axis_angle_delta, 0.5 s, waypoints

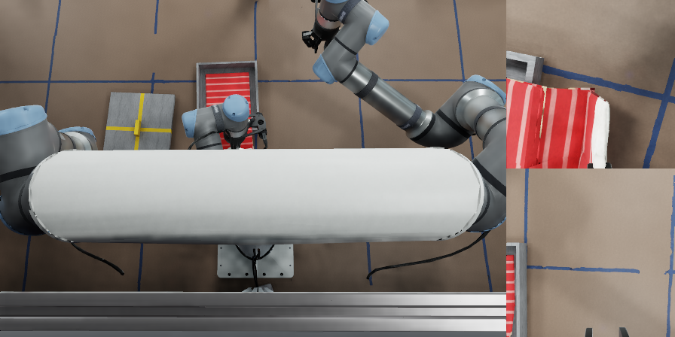R 568 -214 302, -1 0 -100, 3 -100 0, 27. L 299 72 102, -10 7 -99, -97 -23 8, 12. Camera -155 -6 1602, 25 1 -97, -1 -100 -1

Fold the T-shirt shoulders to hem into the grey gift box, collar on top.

right position: 0.0 0.0 0.0; gripper: 2.7
left position: 8.1 0.2 10.4; rotation: 0.19 0.50 -0.84 9.3; gripper: 0.0
